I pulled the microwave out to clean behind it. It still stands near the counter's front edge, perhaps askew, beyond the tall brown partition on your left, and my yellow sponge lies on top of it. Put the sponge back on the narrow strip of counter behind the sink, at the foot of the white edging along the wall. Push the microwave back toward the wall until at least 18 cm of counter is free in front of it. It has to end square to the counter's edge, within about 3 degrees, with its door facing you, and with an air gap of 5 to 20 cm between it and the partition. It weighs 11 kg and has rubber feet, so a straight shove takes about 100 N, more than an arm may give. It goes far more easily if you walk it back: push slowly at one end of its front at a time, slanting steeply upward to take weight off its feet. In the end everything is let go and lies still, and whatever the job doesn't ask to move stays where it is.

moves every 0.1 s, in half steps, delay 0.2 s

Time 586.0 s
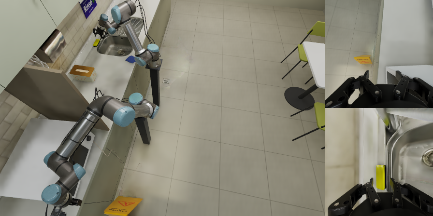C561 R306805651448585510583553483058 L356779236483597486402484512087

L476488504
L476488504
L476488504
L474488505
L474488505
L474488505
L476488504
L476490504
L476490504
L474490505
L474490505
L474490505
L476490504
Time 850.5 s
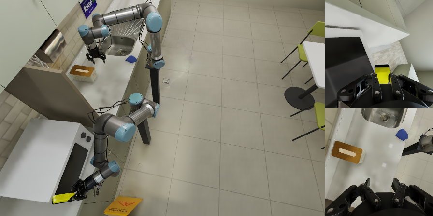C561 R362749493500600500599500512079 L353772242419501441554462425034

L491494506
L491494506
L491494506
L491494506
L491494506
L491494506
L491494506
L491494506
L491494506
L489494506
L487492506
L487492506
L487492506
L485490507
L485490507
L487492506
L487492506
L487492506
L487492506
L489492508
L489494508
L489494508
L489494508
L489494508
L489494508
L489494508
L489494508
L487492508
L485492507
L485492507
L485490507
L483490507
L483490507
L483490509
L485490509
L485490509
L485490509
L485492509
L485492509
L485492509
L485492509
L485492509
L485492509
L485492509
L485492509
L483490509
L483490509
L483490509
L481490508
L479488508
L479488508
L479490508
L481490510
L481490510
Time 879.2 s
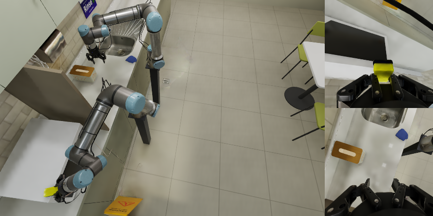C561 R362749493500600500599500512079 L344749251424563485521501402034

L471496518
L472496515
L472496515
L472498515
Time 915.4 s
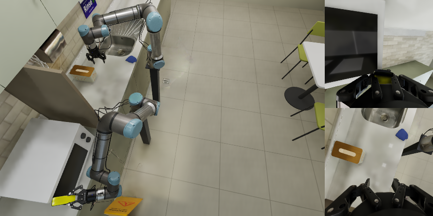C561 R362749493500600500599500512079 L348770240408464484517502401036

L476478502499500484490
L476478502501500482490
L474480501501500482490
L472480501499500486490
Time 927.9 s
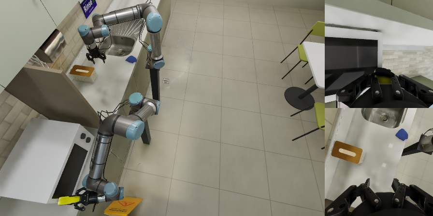C561 R362749493500600500599500512079 L350783239401492488512501401036

L510500500
L510500500
L508500501
L508498499
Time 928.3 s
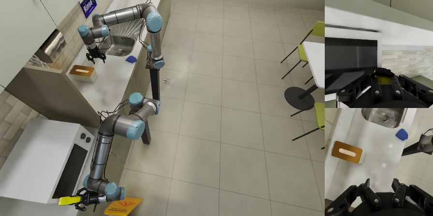C561 R362749493500600500599500512079 L351783239401492488512501401036

L508500499
L508500499
L508500499
L510500498
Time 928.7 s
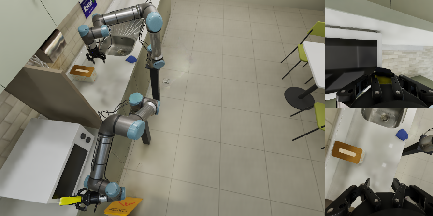C561 R362749493500600500599500512079 L352783239401492488512501401036

L510500498
L510500498
L508500499
L506500499
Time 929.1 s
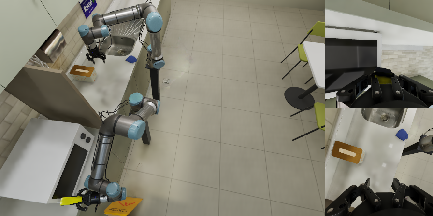C561 R362749493500600500599500512079 L353783239401492488512501401036

hold
hold
hold
hold
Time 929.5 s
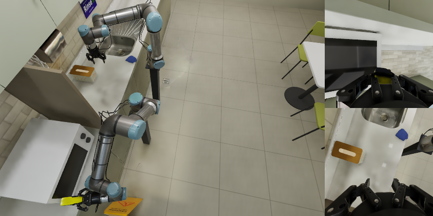C561 R362749493500600500599500512079 L354783239401492488512501401036

hold
L500496500488496500490
L500494500476490502490
L500492500464486503490
L498490498456484502490
L496488499452482503490
L496488499452482503490
L496488499450480503490
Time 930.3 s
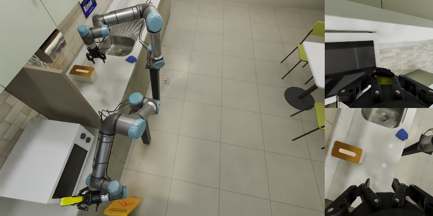C561 R362749493500600500599500512079 L354782239402489484517488402035

L498488498450480503490
L498488500450480503490
L498488500450480503490
L498488500450480503490
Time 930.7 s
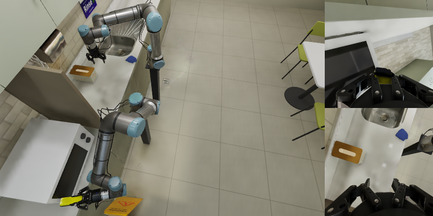C561 R362749493500600500599500512079 L354781238403485480524471407035

L498488500450480503490
L498488500450480503490
L498486498450482503490
L498486498450482503490
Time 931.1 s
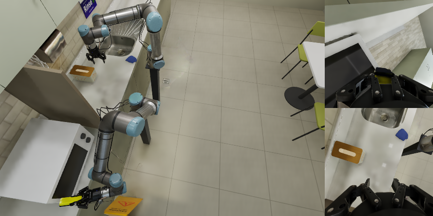C561 R362749493500600500599500512079 L354780238406478475533450419035

L498488498450482503490
L498490500450480503490
L498494500452480503490
L498494500452480503490
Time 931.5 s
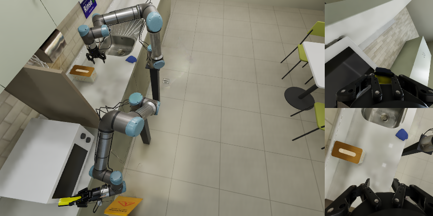C561 R362749493500600500599500512079 L354777238408471474539435435035

L498494500452480503490
L496494501450480503490
L496494501450480503490
L496494501450480503490
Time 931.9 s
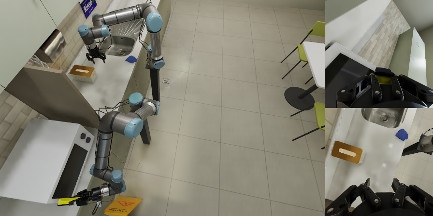C561 R362749493500600500599500512079 L354776238411464473545424453035

L498494500450480503490
L498494500452480503490
L498494500452480503490
L498494500452480503490
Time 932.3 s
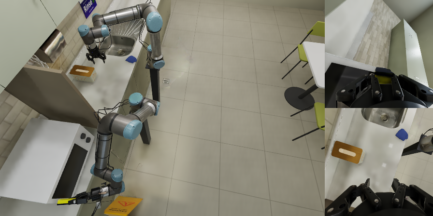C561 R362749493500600500599500512079 L354774238413457474549417474035

L498494500452480503490
L496494501454482502490
L494492501456484502490
L488494502468488502490
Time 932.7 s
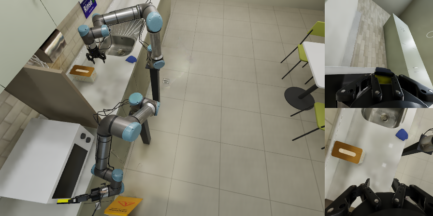C561 R362749493500600500599500512079 L354773238416451476551414496035

L484494501478492502490
L484496501488496500490
L482496501
L484498501
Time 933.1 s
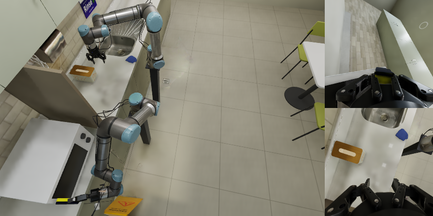C561 R362749493500600500599500512079 L353772238418447479551415511035

L486498501
L486498501
L486498501
L488496500
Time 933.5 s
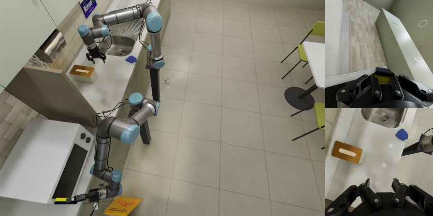C561 R362749493500600500599500512079 L351772239418447480551415513035

L488494500
L490492502
L490490502
L490488502
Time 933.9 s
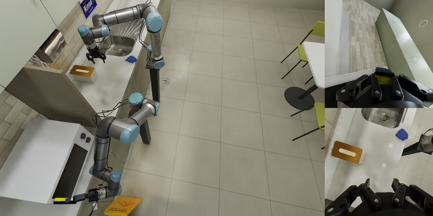C561 R362749493500600500599500512079 L350772239417447480551415513035

L490488502
L491490504
L491490504
L489490504
